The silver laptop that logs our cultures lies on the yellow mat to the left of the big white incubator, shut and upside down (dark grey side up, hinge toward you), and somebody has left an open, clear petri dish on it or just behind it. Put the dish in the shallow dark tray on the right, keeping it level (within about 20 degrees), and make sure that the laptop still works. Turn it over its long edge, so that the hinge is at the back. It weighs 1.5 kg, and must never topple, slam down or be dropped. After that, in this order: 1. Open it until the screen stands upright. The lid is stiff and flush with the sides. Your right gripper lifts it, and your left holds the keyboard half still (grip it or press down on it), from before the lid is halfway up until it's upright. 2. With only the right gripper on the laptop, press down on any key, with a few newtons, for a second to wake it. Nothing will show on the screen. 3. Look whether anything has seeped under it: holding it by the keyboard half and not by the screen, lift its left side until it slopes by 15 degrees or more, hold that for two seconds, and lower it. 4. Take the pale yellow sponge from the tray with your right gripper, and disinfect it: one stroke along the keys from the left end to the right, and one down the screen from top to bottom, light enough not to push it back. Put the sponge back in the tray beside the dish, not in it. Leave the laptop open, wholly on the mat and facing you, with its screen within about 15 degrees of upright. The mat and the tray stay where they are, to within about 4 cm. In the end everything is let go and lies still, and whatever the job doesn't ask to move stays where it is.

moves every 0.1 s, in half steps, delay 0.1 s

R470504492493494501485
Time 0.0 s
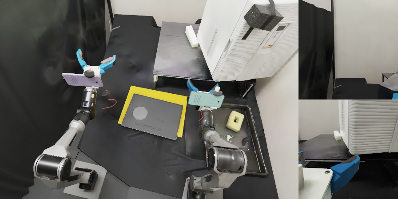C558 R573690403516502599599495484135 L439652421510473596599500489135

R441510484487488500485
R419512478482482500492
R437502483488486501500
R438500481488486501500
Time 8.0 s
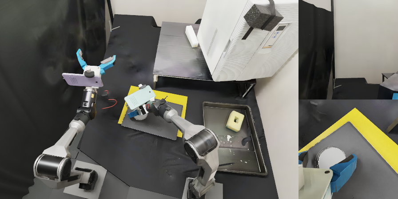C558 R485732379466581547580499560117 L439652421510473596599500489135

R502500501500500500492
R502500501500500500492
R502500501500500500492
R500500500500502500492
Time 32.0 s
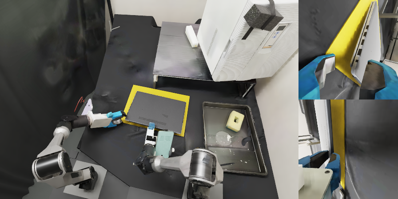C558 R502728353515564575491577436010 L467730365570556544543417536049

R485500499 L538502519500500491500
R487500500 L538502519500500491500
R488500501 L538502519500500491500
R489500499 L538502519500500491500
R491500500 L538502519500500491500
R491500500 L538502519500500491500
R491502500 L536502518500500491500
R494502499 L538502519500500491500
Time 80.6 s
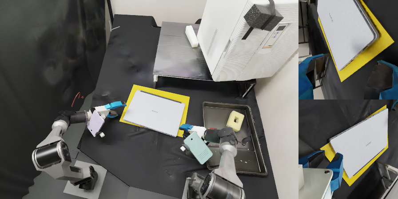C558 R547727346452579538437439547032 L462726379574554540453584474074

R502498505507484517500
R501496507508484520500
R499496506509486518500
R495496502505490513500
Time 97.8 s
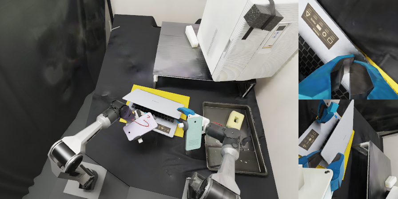C558 R538703360441552562495421561040 L497734360533593516415537462000

L519522503
L512524495
R503494504498506504500 L501526485
R505488509497516505500 L494526481
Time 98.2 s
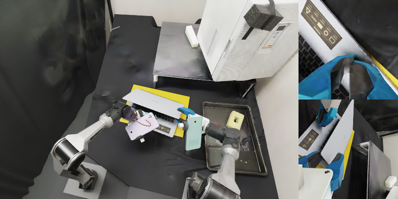C558 R538703360442552562496421561040 L499736362535592518416539462000

R509478518496518509500 L493522483
R513468524495516511500 L493522483
R518450540495518515500 L494522481494502504500
R524432556495520520500 L494522481494502504500
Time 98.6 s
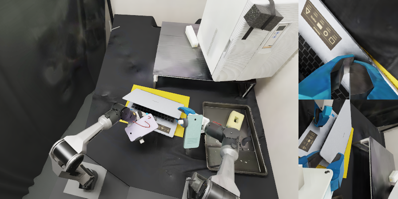C558 R539703361444553564504425566040 L499736362536591519416541463000

R526422573492524525500 L494522481493500505500
R529418581492526530500 L493522483493500505500
R520436563496520522500 L493520483493502505500
R519442565497520525500 L493518483494502504500
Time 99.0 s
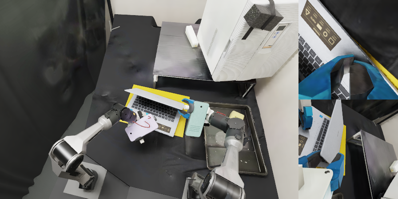C558 R543695370446551566522432570040 L499736362537591520417541463000

R521440575497522528500 L495516487494502504500
R520446568500520522500 L495516488494502504500
R526448575498522526500 L495514488494500504500
R528452583497524528500 L495514488496500505500
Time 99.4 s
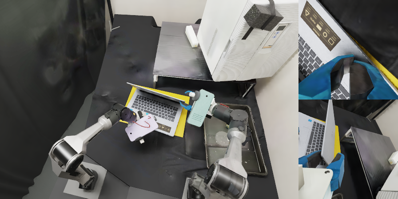C558 R546691378447549569536439571040 L500736362537591520417542463000

R524458574497520523500 L495514488494500504500
R531464578497522523500 L495514488494500504500
R534470581498522526500 L495514488496502505500
R534474581498522526500 L495514488
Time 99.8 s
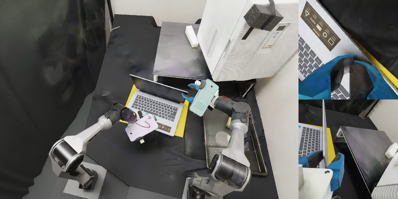C558 R550687388448545572549447569040 L500736362537591520417542463000

R534480577497522523500 L495514488494500504500
R528486565498518517500 L495514488494500504500
R526490555500514513500 L495512488
R519492538501508507500 L495512488
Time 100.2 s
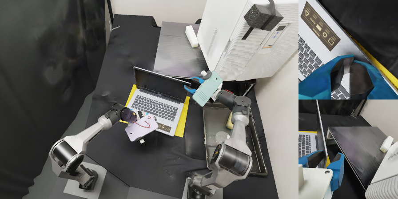C558 R554686398450541576561455565040 L500736362537591520417542463000

R512492526502506505500 L495512488
R535496502 L495512488
R560500483 L495512488
R556500481 L495512488
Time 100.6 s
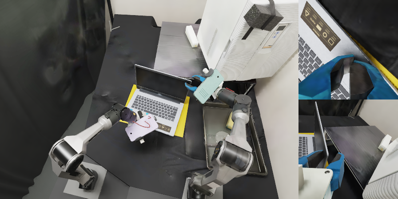C558 R556686400450540577564457564040 L500736362537591520417542463000

R561514466 L500498496
R553526450 L506484501
R528540429496496498500 L498466499
R500548418497492496500 L490446497
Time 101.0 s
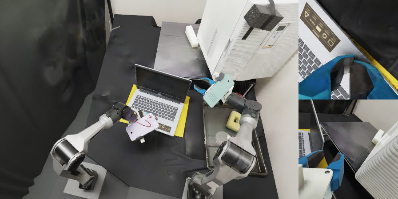C558 R568688396454539580567456560040 L500737361535592517416539462000

R481536430497490496500 L491444505
R470526447498486490500 L472442526513500486500
R469522458497484483500 L452438543522498473500
R469524463496484480500 L442436554525498468500
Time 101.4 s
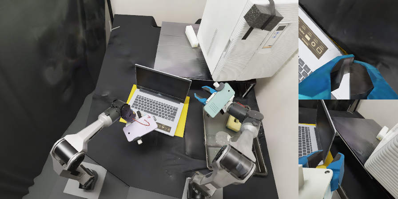C558 R567693387453540579564454562040 L493737355532594508414532461000

R467530464494480475500 L444430564531496464500
R465532467494476472500 L445426571535494461500
R471530472494478472500 L449428571535494466500
R473530473494478471500 L448428584536492467500
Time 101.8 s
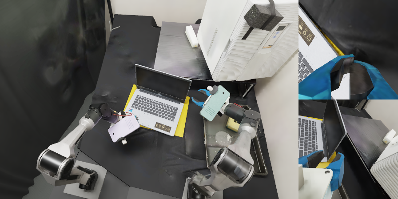C558 R563696383451547574553449568040 L482735356546588511420546462000

R475528474494476466500 L442430596536490468500
R479520479496480471500 L452436588533490474500
R479520479497480470500 L455440596533490478500
R480522477497478470500 L453448600528488478500
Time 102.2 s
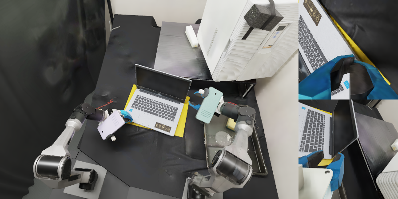C558 R559699381451555567538444574040 L474731365558579520430561464000

R484522479499480470500 L454454598525488481500
R482524478497478470500 L448458606527488482500
R482524478498476468500 L443458610528488480500
R484522479496478471500 L451456600528488485500
